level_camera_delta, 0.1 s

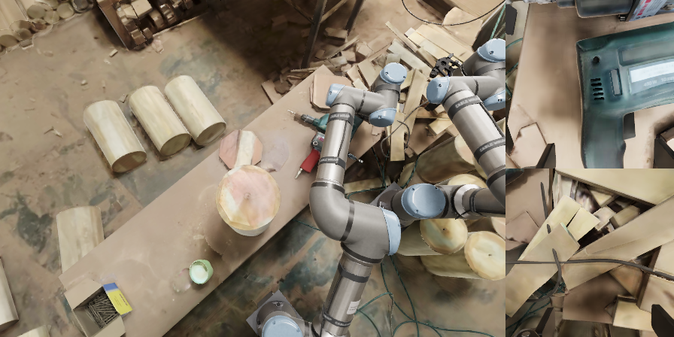R 697 1051 555, 0 100 0, 72 0 70, 87. L 442 1138 535, 0 100 -1, -84 0 55, 88. Camera 1224, 0 96 27, 100 0 0

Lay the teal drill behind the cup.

R500500500 L493522503500499500493
